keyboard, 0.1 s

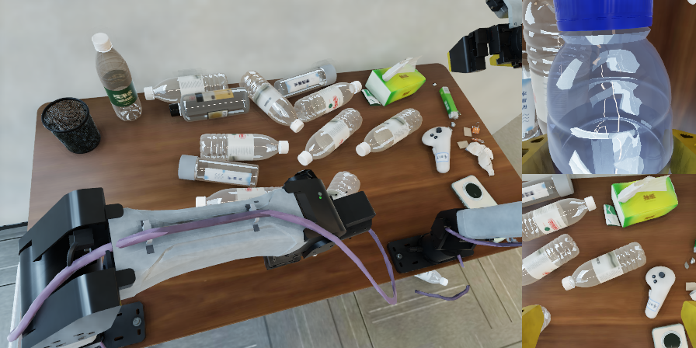R 446 368 453, -13 88 46, 97 1 24, 94. L 83 565 178, -10 94 32, 26 34 -91, 67. Camera 671, 10 88 46, 99 -12 0

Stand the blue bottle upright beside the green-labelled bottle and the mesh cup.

L> a3 r10 w8 i3 q1 l2 x40
